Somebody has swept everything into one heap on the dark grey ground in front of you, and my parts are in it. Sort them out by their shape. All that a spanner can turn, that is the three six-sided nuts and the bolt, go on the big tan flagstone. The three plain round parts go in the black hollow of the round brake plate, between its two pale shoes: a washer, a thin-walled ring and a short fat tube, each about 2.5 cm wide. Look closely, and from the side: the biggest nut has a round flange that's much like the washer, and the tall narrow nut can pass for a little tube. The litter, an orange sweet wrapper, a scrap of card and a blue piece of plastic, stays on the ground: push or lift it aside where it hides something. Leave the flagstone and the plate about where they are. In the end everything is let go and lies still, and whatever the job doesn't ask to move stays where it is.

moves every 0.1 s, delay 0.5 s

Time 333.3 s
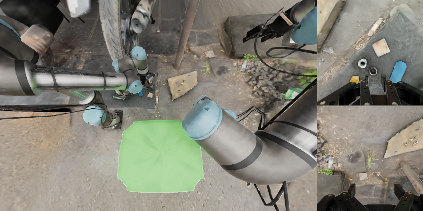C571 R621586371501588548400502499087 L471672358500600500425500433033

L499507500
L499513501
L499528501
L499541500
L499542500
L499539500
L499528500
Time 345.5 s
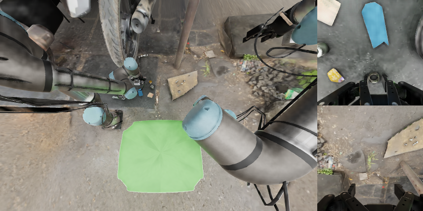C571 R621586371501588548400502499087 L454687376498597524400500493036

L501485501500501500473
L501470501
L501456500
L500455500
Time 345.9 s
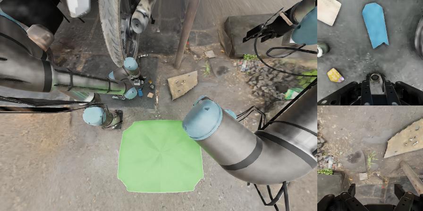C571 R621586371501588548400502499087 L454687376498597524400500492027

L500457500
L500469500
L500480500
L500489500
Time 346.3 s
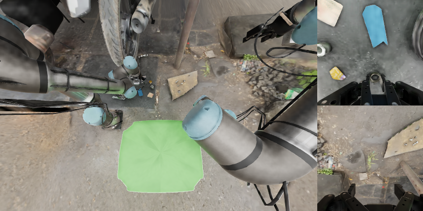C571 R621586371501588548400502499087 L454682376498597524400500493027

L500495500
L500498500
hold
hold
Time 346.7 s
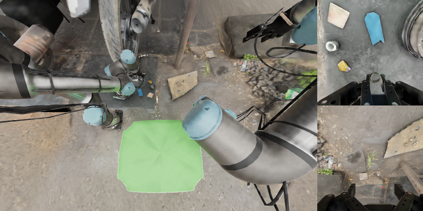C571 R621586371501588548400502499087 L454673376498597524400500493027

L500502500
L500502500
L500502500
L500502500
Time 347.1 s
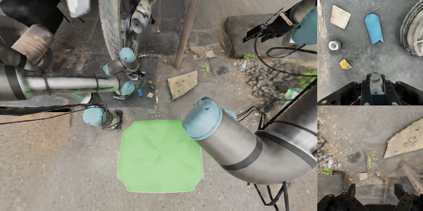C571 R621586371501588548400502499087 L454671376498597524400500493027

hold
hold
hold
hold
hold
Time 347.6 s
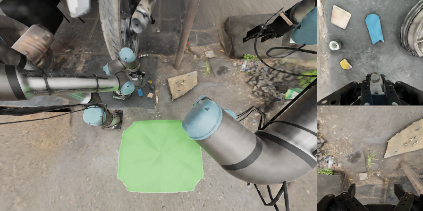C571 R621586371501588548400502499087 L454671376499597524400500493027

L497494492499500500490
L495489485498501500490
L490477467495503500490
L486466452492505500490
L477463445489507500490
L469464443488508500490
L452472449487508500490
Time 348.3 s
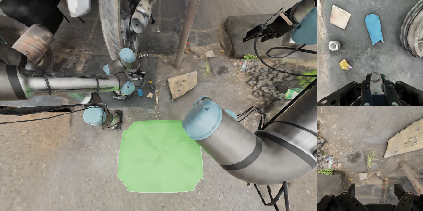C571 R621586371501588548400502499087 L453671375498597523400500493027

L438480456486508500490
L428488463487508500490
L423494468488507500490
L433506475491506500490
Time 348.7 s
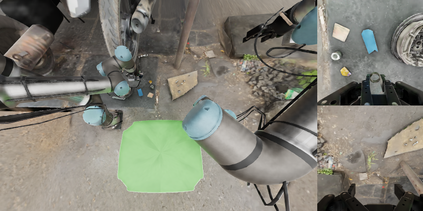C571 R621586371501588548400502499087 L450663364499599517400500497027

L444516480494504500490
L461522486496503500490
L475524491
L486524495
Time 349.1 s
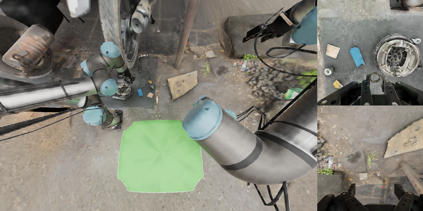C571 R621586371501588548400502499087 L435659354500600506400499504027

L493524498
L497524499
L498524500
L499524500
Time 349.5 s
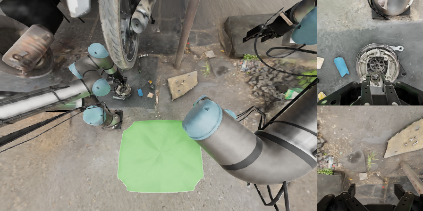C571 R621586371501588548400502499087 L422662350500600500400500507027

L500523500
L500517500
L500512500
L500507500500500499514
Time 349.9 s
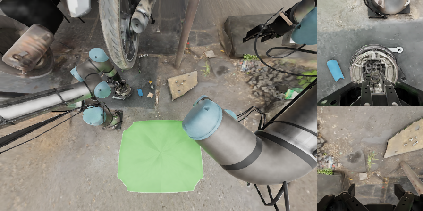C571 R621586371501588548400502499087 L420668349500600500400500508027

L500504500500500499508
L500502500500500499508
L500501500500500500508
L500500500500500500508
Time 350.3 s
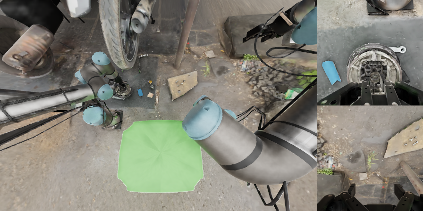C571 R621586371501588548400502499087 L420673349500600500400500508027

hold
hold
hold
hold
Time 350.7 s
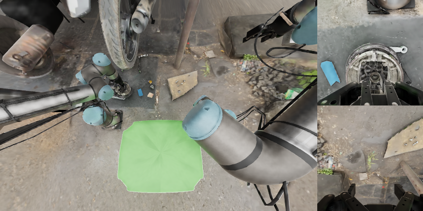C571 R621586371501588548400502499087 L420674349500600500400500508038

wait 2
L501491500
L501483500
L503467500
L505455500
L516454500
L526458500
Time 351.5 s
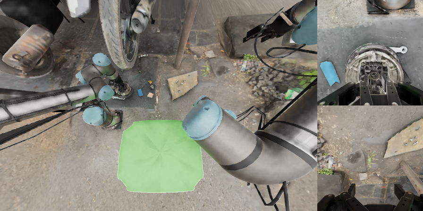C571 R621586371501588548400502499087 L420674349500600500400500508035

L544471500
L560483500
L577496502
L590504503
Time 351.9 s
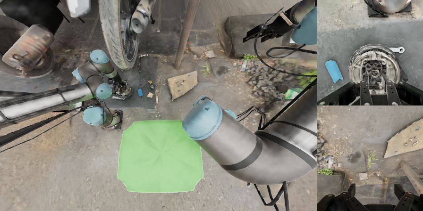C571 R621586371501588548400502499087 L421666349500600500400500508035

L598513508
L602520513
L603526518
L602530522
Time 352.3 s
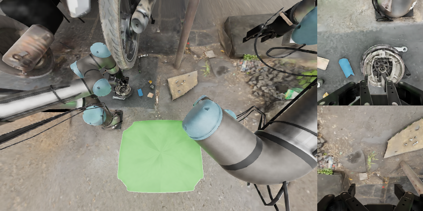C571 R621586371501588548400502499087 L432659349500600500400500508035

L591530522
L580528520
L560522516
L543516511
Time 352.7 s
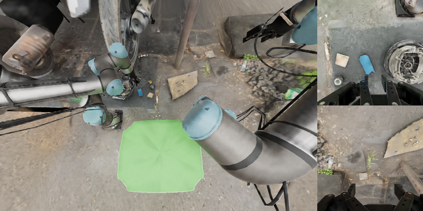C571 R621586371501588548400502499087 L455662352500600500400500508035

L526510507
L515506504
L508503502
L504502501
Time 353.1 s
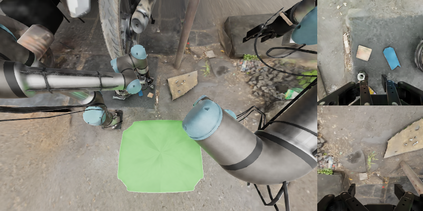C571 R621586371501588548400502499087 L476669357500600500400500508035

hold
hold
hold
hold
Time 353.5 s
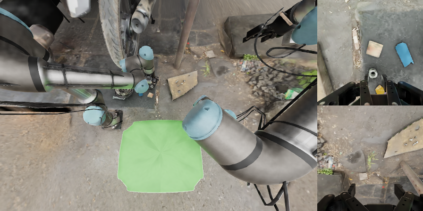C571 R621586371501588548400502499087 L482671358500600500400500508035

hold
hold
hold
hold
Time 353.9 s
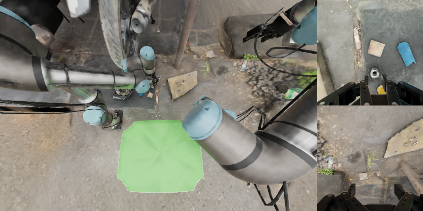C571 R621586371501588548400502499087 L483672358500600500400500508035

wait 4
L500506500
L500513500
L500526500
L500537500
L500537500
L500533500
L500524500
L500517500
L500511500500499500465
L500507500500499500465
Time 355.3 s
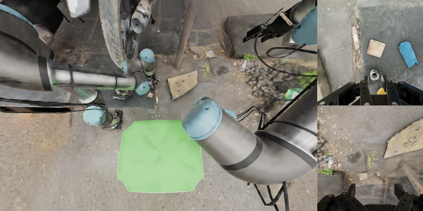C571 R621586371501588548400502499087 L483678358500600500400500508035

L500505500500499500465
L500503500
L500502500500499500471
L500502500500500500473
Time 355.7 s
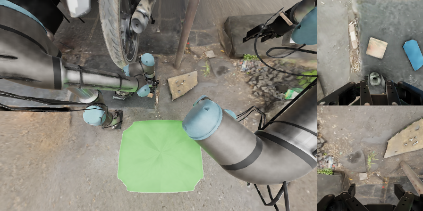C571 R621586371501588548400502499087 L483683358500600500400500508035

L500496500500500500473
L500490500500500500473
L500476500
L500463500
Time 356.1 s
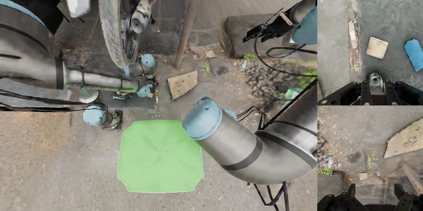C571 R621586371501588548400502499087 L483684358500600500400500507027

L501460500
L501462500
L501472500
L501482500
L501489500
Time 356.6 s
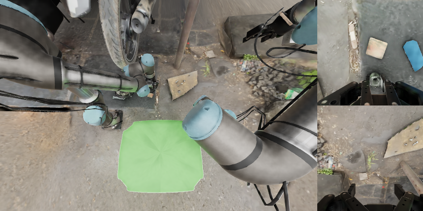C571 R621586371501588548400502499087 L483681358500600500400500507027

L501494500
L501496501
L501498501
L501498501
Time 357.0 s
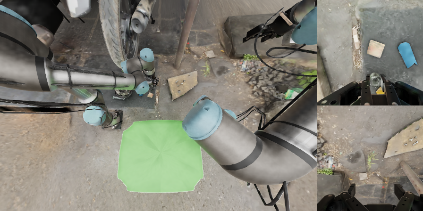C571 R621586371501588548400502499087 L482673358500600500400500507027

hold
hold
hold
hold
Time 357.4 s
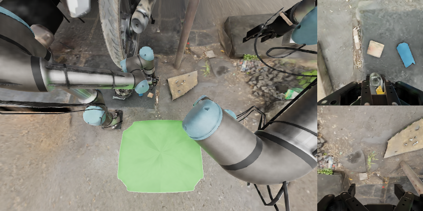C571 R621586371501588548400502499087 L482672358500600500400500507027

hold
L492497499
L485493498
L464483495
L445475492
L427468490
L413464488
L404470484
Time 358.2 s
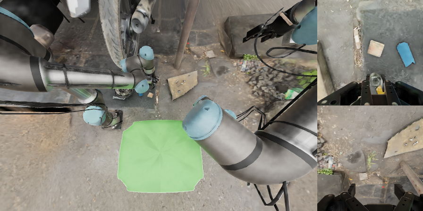C571 R621586371501588548400502499087 L482671359501600500400501507027

L398477481
L395485479
L394492478
L403499479
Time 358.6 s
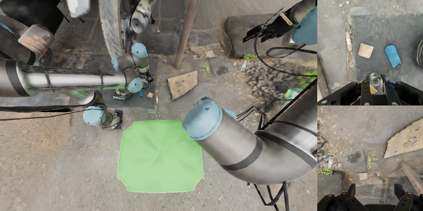C571 R621586371501588548400502499087 L469664357501600500400501507027

L413505481
L433514484
L451521488
L468525492
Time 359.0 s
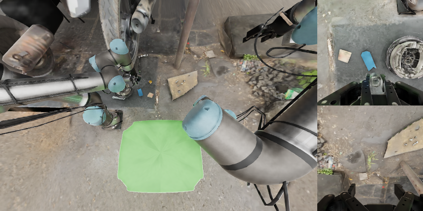C571 R621586371501588548400502499087 L444658353501600500400501507027

L481526495
L490526497
L495525498
L497524498
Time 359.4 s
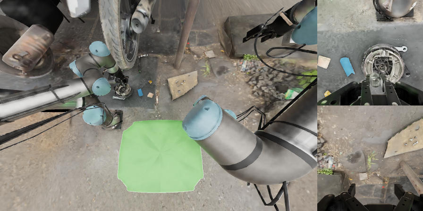C571 R621586371501588548400502499087 L425660349501600500400501507027

L498523499
L499518499
L499512499
L499508499500501501514
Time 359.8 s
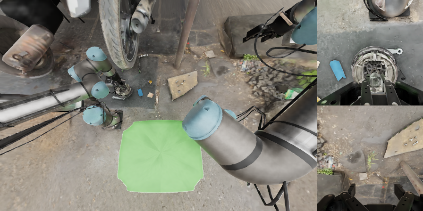C571 R621586371501588548400502499087 L420665348501600500400501507027

L499505499500501501508
L499503499500501501508
L499502500500501501508
L500502500500500500508
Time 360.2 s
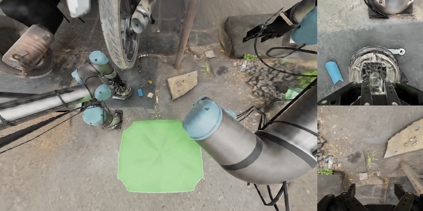C571 R621586371501588548400502499087 L420670348501600500400501507027

hold
hold
hold
hold
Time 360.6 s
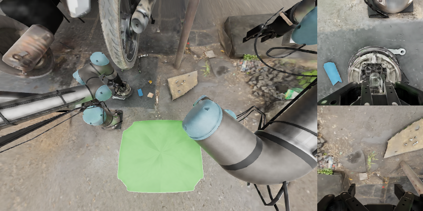C571 R621586371501588548400502499087 L420671347500600500400500508038

hold
L500488500
L500477500
L501455499500500500540
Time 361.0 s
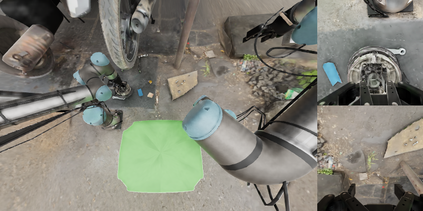C571 R621586371501588548400502499087 L420672347500600500400500508035

L503436498500500500540
L513433491500500500540
L523435484500500500540
L524450483500501500540
L523464483500501500531
L516478488500501500517
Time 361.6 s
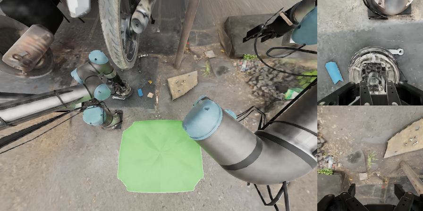C571 R621586371501588548400502499087 L420665347500600500400500507035

L510487492500500500512
L505493496500500500510
L503496498
L502497499
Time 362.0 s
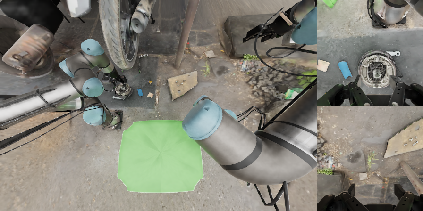C571 R621586371501588548400502499087 L425651344500600500400500507075

L501498500
hold
hold
hold
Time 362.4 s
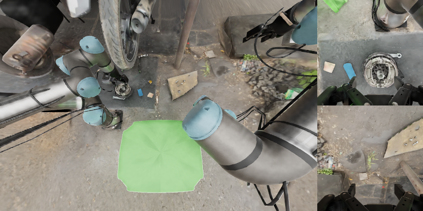C571 R621586371501588548400502499087 L427648342500600500400500507087

hold
hold
hold
hold
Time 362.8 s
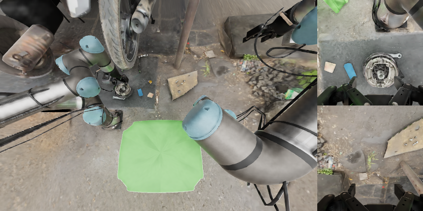C571 R621586371501588548400502499087 L427648342500600500400500507087

hold
hold
hold
hold
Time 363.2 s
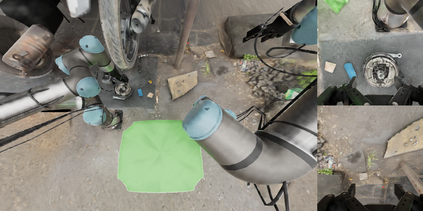C571 R621586371501588548400502499087 L427648342500600500400500508087

hold
hold
hold
hold
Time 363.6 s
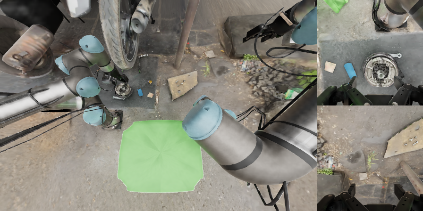C571 R621586371501588548400502499087 L427648342500600500400500508087

done
